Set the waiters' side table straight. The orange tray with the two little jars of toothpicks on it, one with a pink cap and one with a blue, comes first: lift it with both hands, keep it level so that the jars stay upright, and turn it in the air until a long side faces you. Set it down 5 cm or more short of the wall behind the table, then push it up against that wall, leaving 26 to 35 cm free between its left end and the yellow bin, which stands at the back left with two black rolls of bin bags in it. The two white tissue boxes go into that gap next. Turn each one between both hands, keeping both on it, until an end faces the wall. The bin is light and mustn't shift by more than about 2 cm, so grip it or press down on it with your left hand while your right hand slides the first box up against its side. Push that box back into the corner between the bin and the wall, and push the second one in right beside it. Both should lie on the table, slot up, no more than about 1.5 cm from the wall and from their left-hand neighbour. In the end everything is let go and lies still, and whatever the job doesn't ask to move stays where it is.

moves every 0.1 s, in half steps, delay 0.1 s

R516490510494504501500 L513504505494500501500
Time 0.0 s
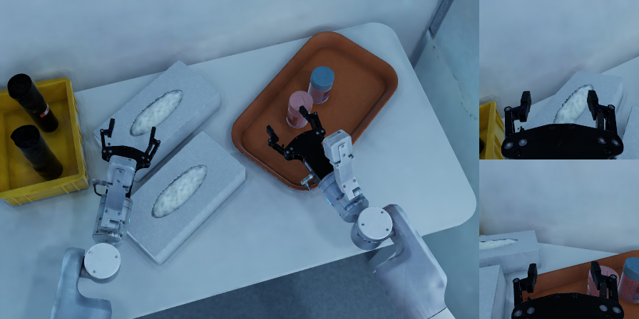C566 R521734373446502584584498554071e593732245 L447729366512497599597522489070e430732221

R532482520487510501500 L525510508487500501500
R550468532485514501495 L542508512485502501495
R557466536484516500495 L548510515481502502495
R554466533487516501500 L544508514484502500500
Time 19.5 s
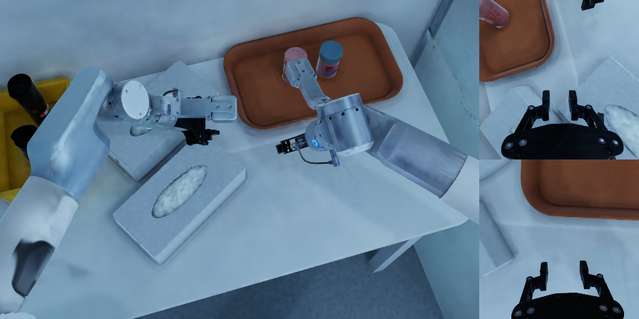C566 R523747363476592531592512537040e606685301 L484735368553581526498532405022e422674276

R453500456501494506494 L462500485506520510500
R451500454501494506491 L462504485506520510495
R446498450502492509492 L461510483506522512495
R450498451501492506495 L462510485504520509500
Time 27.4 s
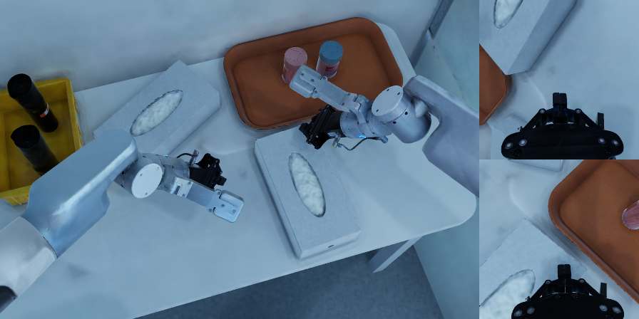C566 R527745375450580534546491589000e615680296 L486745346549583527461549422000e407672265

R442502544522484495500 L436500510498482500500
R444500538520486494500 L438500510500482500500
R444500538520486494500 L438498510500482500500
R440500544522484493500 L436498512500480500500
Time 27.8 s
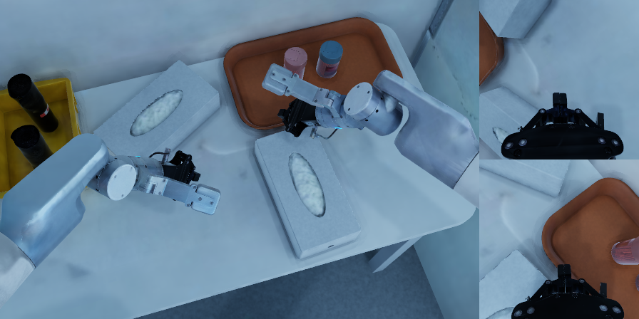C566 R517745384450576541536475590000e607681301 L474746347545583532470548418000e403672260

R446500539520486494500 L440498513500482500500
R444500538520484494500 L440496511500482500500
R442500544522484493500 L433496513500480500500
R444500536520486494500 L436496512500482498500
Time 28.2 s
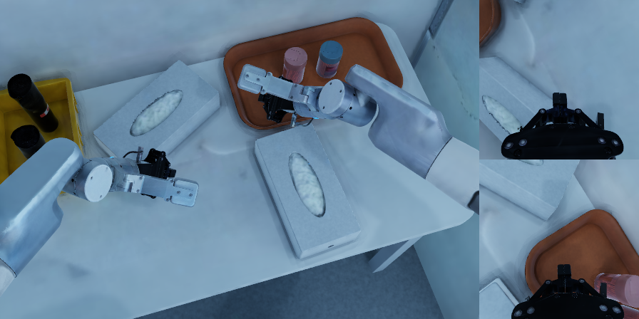C566 R507745393449571548524459588000e598682306 L462746349541583538481548414000e399672255

R444500538520486494500 L435496514502482499500
R444502544522486493500 L431498515502480500500
R446500539520486494500 L436500510500482500500
R449502533518486494500 L442500509500484500500e490512481
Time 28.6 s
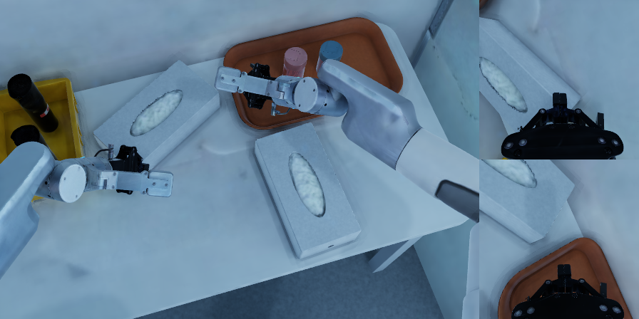C566 R496744401447566553514445582000e587682310 L449745352536583543492549413000e396672251

R455502533518488494500 L448500510500484500500e493512484
R461502528514490495500 L455502508498486500500
R468502521511492496500 L464500506498490500500
R474500516509494496500e467510500 L470500503500490500500
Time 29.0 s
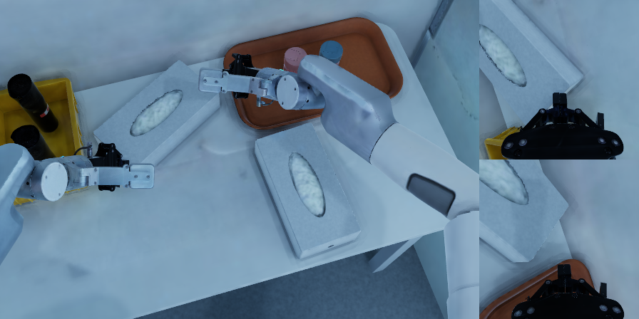C566 R489744407445562556506436576000e578683312 L440745354532583546499548413000e395673249

R478502513507496497500 L475500502500492500500
R480504508504496501500 L481500502
R484506507504496499500 L483500502500496500500
R484504507505496497500 L483498502500494500500
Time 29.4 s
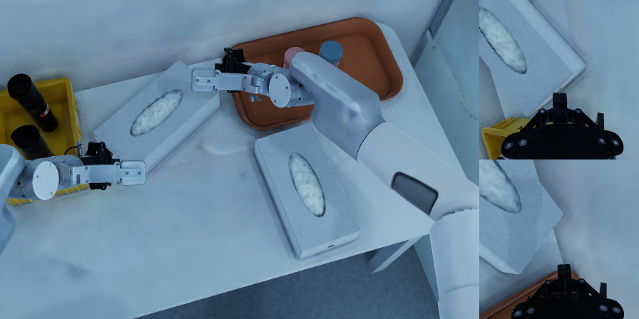C566 R486744410444560558503432573000e573684312 L436746354530583547502549413000e395673248

R485504505505496497500 L483498502500494498500
R484500507 L483500502500494498500
R488500506502498499500 L485500501
R491500502 L494500501
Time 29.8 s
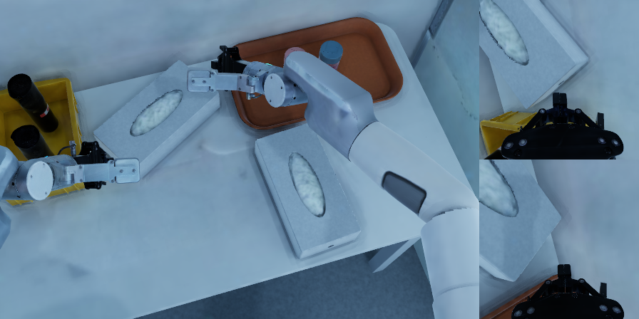C566 R484744412444559559501430572000e570684312 L434745355529583548505549413000e394673247

R494502499
R497502497
R497502497
R497502497
R497502497
hold
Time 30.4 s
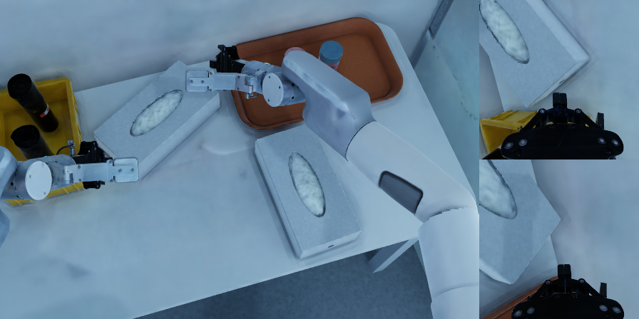C566 R484744412444559559501430571000e569684312 L433745355529583548506549413000e394673247

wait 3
R506502491493502503500 L508506492498498500500
R512502484485504503500 L517512481496496499500
R518516484481506502500 L518538486
R520528486481506502500 L507564496
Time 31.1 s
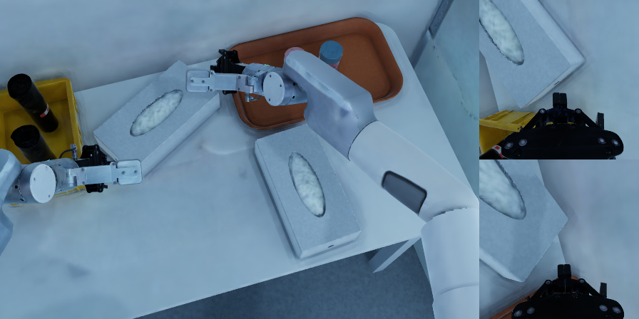C566 R485746409445563554503437577000e570684312 L435748353528583548508548413000e394674247

R514522493490504500500 L503552495
R508540500 L510536500
R502560500 L515528514
R501560496 L516526510
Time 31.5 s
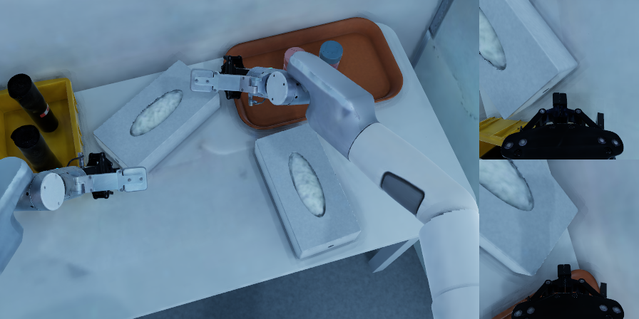C566 R486754408445565552504440580000e569686312 L436756354528583548508547412000e396677248

R494532488 L513516507
R487510485 L514504511
R485504484 L514502511
R487502485 L516500510
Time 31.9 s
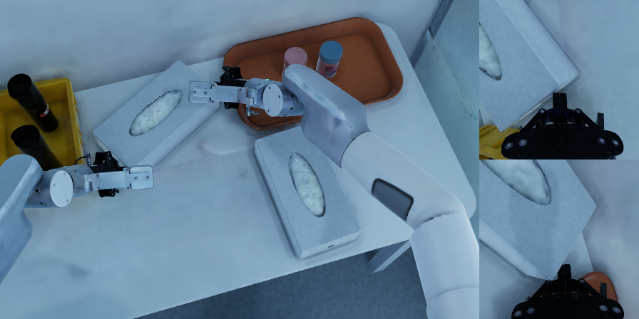C566 R485758406446566553504440580000e568688311 L437759356528584547509547412000e397678250

R490500473498498501500 L519500490
R497500462497496503500 L521498472
R496500446497492505500 L528498449
R499502434497492505500 L534496436
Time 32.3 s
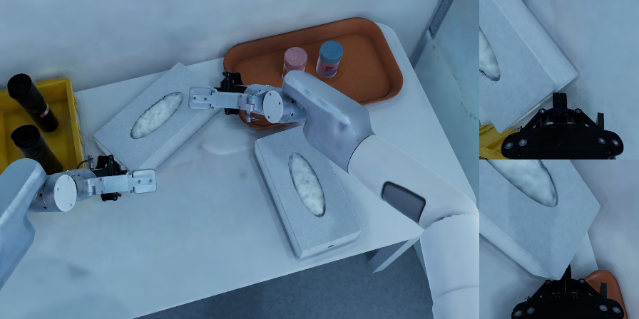C566 R486758401445566552504440580000e574689310 L439759351527584547509547412000e396678248

R498502446497494503500 L530498450
R496502446497492503500 L530498450500502498500
R496500437497490505500 L532496442
R496500446495490503500 L530496450
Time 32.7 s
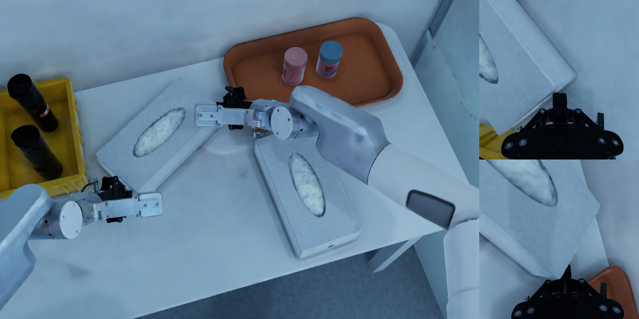C566 R487758391442565549502441581000e583689309 L443759339527584547510546412000e392678240

R494502447495488503500 L532496450501502496500e489508467
R491500442495486505500 L534494442e489508460
R492502449495488505500 L535494449500502498500
R483502465490480508500 L540494462499500498500
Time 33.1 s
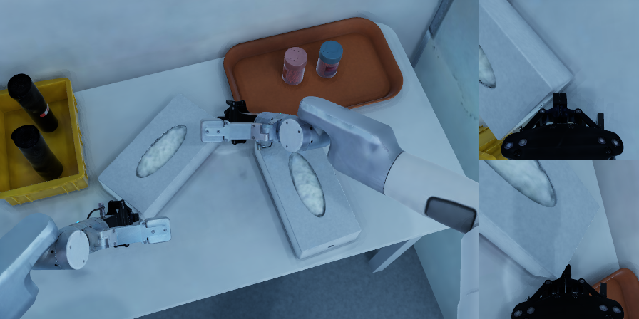C566 R488758383438565544497443582000e588689308 L447759328527584546510545411000e390678233

R473502477488472509500 L543492467
R472502489488476507500 L542492479501500496500
R470500497491480504500 L532492493
R485494511495488503500 L511486488
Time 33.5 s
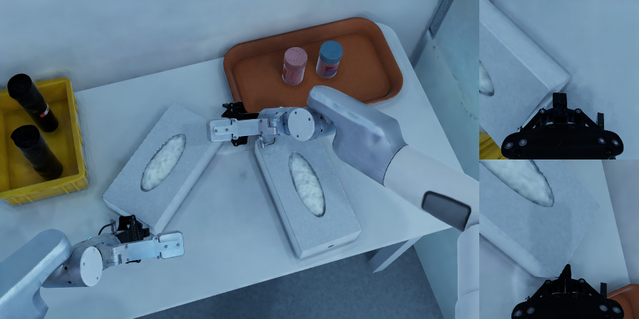C566 R485758383430565529487448585000e586688309 L452760322527585545513543411000e389678230

R497490522 L498478473
R504452519 L488440491504506501500
R505412514 L493406513503510503500
R498404489493508503500 L493424548509518504500
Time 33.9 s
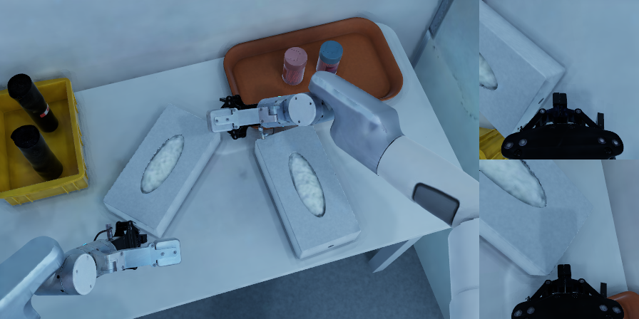C566 R485751384429565525485450585000e584686310 L451750320528585544509543410000e388676228

R497424470487514503500e541486493 L489468563513524507500
R493444461487510503500e533496491 L487494556508522508500
R492450455485512505500 L489498557506524508500
R494454447481516504500 L487498565508526510500
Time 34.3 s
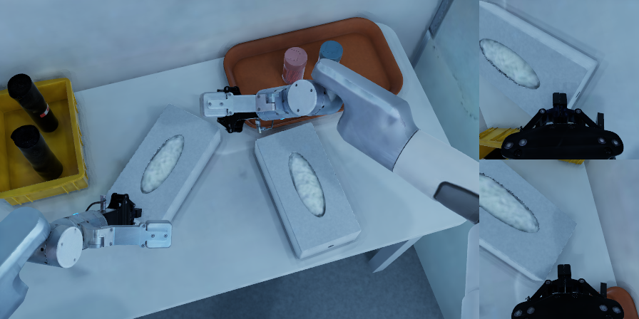C566 R484739377430567525494460591000e590683309 L450746331533583545491550414000e389674233

R494460457485514505500 L485498554508520508500
R492474455485514505500 L487500555508524508500e514510538
R492486447479518503500 L485502564508530510500e522512548
R492492455485512503500 L490500553507520506500
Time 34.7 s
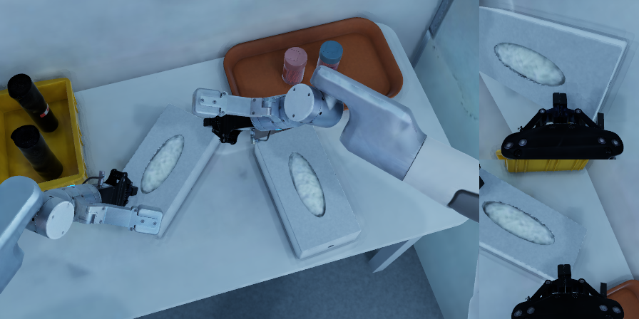C566 R482733368431569524505471596000e594683308 L447745341535583543474553419000e392675241

R494508455485512503500 L488498553507520506500
R496524448479516503500 L487500563508528508500
R494522454483512502500 L487498555508520508500
R497524462487510503500 L489498545506516508500
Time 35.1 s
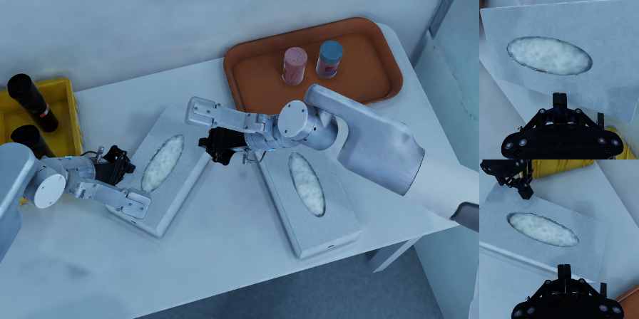C566 R480736357433571522515485598000e595688305 L444745354538583542458556429000e397676251

R496526466487510503500 L492500541504518507500
R496532464487510501500 L493498539505516505500
R494524472489508502500 L493498531505512505500
R495518476491506502500 L494500525503510503500
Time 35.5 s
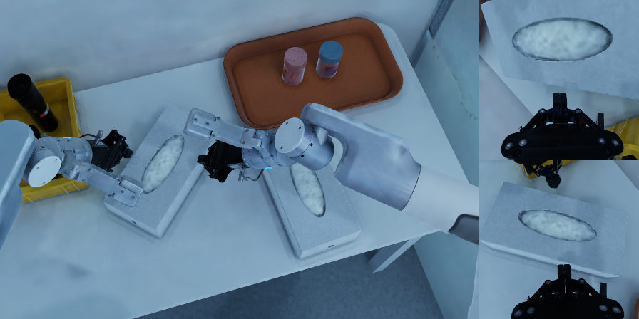C566 R479741351433571520522493597000e596693303 L442745361539583540448556436000e401676258

R498516483494506501500 L497500520503510503500
R498512483494504501500 L496500518503506503500
R497510485494502501500 L499498514501506502500
R498510489496504501500 L499498512501506502500
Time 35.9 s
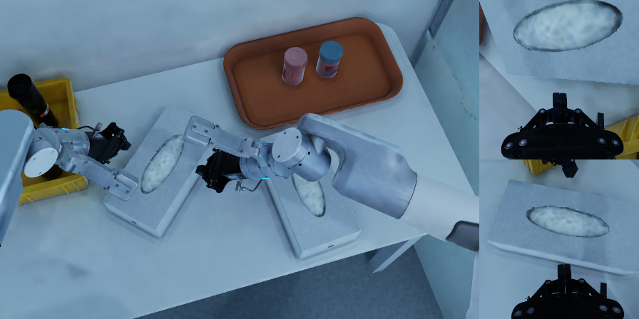C566 R479744348433572519525497597000e596696302 L442746364540583540444556439000e404676261

R498510489 L499498514501506502500
R497510487496504501500 L499500514501508502500
R498506491 L500500510501506502500
R499502496 L501498504
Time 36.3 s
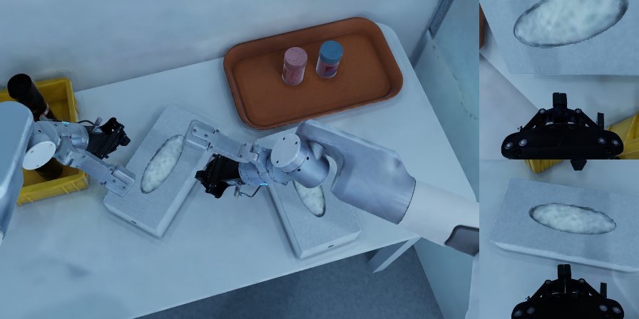C566 R478745346433572519528500596000e595697301 L441746367541583539441556442000e406676264

hold
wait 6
R500514500 L500516500
R498530501 L500530502
R496556501 L498556501
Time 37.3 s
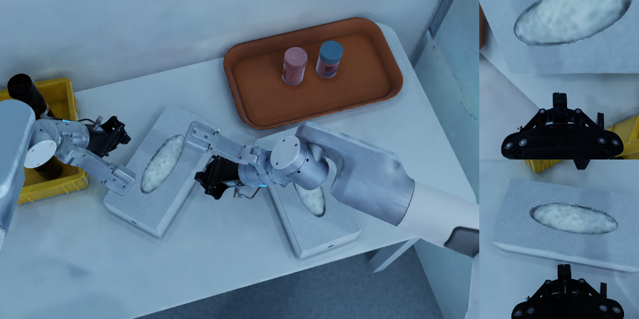C566 R478748347433571520528499596000e595699300 L441747367540583539440556443000e408677265

R496572499 L497572503
R499550496 L498552500
R489528502 L508528492
R474516512 L519516490
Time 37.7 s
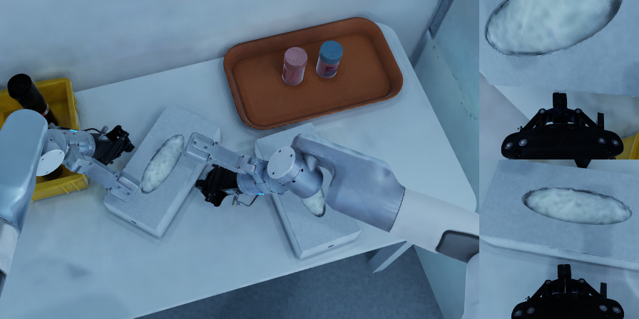C566 R477757347433572520528500596000e593701300 L442756368540583539440556443000e410680266

R477510511 L521514489
R481502510 L515508489
R486498509 L511504490
R486496509 L519504490
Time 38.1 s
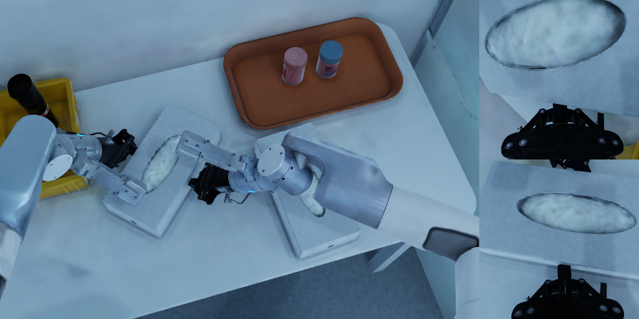C566 R473759348434572519528500596000e589702301 L443758367539583540441556442000e409681265

R491494521 L518502492500498498500
R495492530 L518502492499496498500
R500488551 L516502492499492496500
R501488566 L516502493499490496500
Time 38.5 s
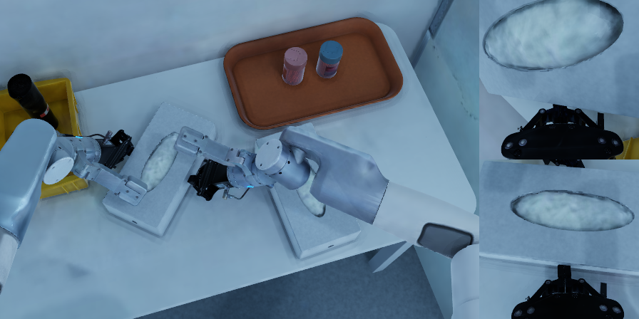C566 R474760353434573518527501596000e586700302 L441758367535583543444555438000e407680263

R502486572 L516502492499488496500
R498486569 L520502494499488496500
R493486572 L524502493499488496500
R487486571 L524502495499486496500
